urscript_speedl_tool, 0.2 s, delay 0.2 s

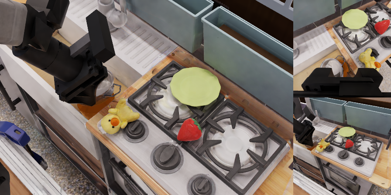R -115 603 404, 57 81 12, 23 -2 -97, 22. Camera 598, 0 83 56, 100 0 0

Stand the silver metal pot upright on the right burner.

speedl(in_tool([-0.002, 0.001, -0.004, 0.00, 0.01, -0.01]), a=5)
rq_move(182)
